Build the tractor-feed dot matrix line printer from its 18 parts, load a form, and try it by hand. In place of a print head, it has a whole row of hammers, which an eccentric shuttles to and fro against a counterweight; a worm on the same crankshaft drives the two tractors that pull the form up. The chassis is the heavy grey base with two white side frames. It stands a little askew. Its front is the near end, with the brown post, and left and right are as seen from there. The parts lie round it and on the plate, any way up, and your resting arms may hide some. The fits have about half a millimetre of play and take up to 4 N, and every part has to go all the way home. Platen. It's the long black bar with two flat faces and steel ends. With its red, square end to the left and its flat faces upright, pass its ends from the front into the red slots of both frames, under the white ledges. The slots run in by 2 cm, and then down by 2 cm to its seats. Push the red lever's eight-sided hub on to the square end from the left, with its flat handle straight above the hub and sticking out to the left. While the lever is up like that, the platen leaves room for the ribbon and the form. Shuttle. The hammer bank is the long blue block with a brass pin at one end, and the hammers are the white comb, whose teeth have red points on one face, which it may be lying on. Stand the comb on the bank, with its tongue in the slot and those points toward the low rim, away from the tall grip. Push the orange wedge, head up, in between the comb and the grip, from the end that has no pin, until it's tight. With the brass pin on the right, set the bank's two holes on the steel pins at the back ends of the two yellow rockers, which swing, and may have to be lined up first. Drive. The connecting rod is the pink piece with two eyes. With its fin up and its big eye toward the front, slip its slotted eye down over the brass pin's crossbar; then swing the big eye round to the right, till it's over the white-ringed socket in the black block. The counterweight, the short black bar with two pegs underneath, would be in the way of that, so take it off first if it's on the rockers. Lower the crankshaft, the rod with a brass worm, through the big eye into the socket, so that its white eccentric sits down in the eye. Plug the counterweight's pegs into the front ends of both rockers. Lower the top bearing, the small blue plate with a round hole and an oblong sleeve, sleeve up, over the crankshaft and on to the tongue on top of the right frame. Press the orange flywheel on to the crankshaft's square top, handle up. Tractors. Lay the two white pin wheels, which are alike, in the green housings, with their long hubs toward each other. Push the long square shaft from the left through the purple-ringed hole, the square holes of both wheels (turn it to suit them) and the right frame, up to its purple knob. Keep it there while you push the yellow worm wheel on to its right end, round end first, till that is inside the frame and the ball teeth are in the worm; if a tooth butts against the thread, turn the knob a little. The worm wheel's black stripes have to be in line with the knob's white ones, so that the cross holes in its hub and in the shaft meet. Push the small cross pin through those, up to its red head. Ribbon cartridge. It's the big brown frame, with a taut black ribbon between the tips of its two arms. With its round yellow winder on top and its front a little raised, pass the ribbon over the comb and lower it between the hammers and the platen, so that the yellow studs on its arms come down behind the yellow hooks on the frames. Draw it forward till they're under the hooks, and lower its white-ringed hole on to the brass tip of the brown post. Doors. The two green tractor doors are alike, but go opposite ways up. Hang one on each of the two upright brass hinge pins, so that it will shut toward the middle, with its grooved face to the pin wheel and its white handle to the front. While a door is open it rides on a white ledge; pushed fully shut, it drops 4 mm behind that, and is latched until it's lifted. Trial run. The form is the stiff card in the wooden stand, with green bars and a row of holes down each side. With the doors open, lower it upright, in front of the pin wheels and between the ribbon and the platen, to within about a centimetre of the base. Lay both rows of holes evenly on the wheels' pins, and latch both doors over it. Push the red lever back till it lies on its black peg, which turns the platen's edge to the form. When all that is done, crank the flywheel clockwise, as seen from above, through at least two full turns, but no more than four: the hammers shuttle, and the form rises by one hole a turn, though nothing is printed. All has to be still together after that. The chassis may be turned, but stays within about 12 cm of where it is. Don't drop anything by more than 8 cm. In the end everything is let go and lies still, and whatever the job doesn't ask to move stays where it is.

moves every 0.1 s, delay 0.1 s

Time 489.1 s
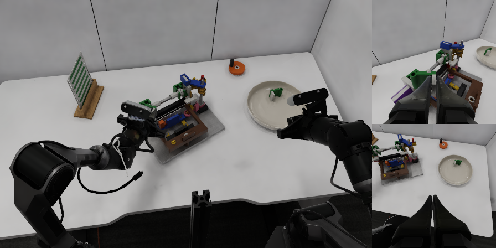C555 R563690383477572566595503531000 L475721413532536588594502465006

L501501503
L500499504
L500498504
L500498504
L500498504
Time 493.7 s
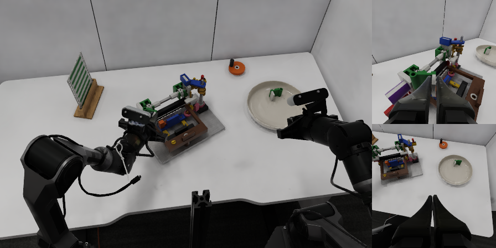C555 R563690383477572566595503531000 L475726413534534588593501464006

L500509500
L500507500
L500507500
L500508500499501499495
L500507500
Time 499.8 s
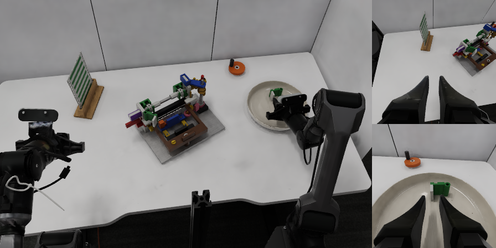C555 R577751449477535591597502524021 L426689369502571570600500498014

L500502495
L501500497
L500497498
L501496500
L501495500
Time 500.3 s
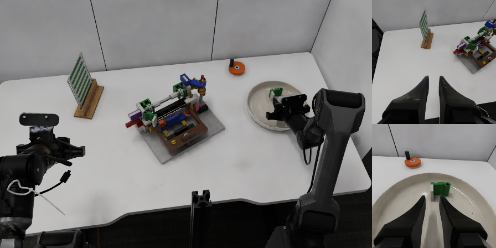C555 R577751449477535591597502524021 L426691368501572569600500498014

L500495500
L501495500
L501496500
L500497500
L500497501
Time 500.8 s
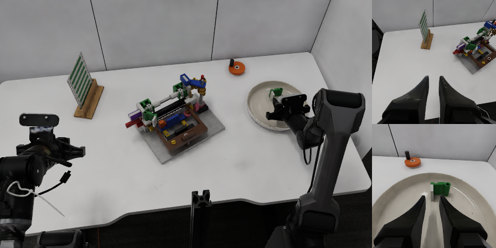C555 R577751449477535591597502524021 L426691368501571570600500498014

L500498501
L500498501
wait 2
R497503507
R495505513500499499500
R495505515
R496507516
R498509514
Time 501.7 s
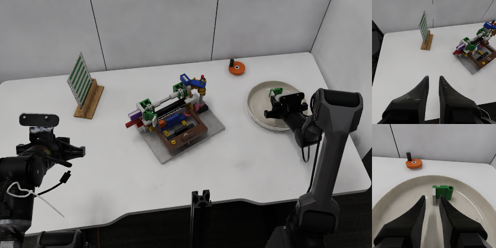C555 R575751452476534591597501526021 L426690368501571571600501497014

R499509513
R501507510
R501507509
R501507510
R501508511
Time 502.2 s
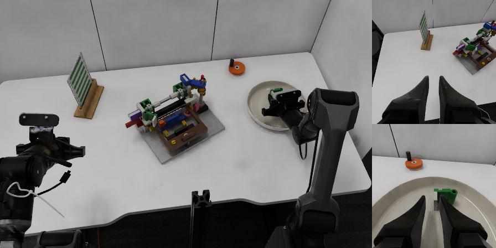C555 R574753455475534591596501526021 L426690368501571571600501497014

R501508511
R501506508
R502505506
R502504504
R502504504
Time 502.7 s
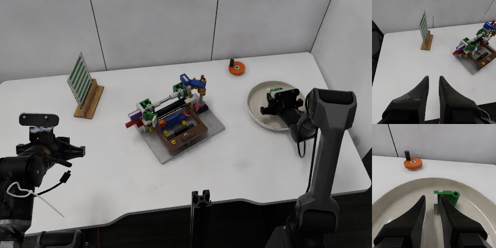C555 R573754457475534591596500526021 L426690368501571571600501497014

R502504504
R502504504
R502503503
R502502501
hold
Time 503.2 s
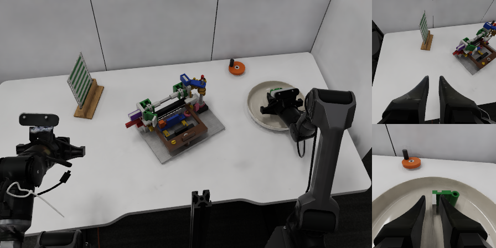C555 R574755458476535591597501525021 L426690368501571571600501497014

hold
hold
R500500500500500500478
R500499500500500500478
R500500500500500500491
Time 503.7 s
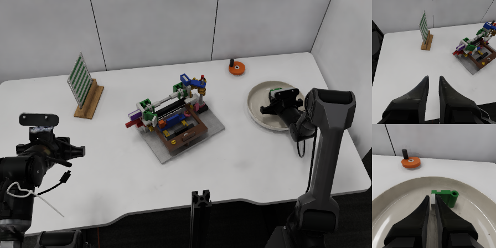C555 R574755458476535591597501525007 L426690368501571571600501497014

R500500500499500500495
R500500500499500500495
R500500500500500500495
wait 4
R499487499
R498474499
R486461502502495502495
R473455505504490503495
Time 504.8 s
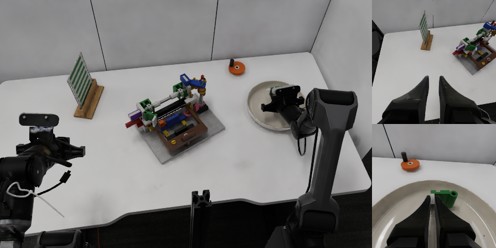C555 R574751459477536591597501524005 L426690368501571571600501497014

R459456505506484504495
R451458505507481504495
R448459503507480505495
R446460501507479505495
R446462497506478504495
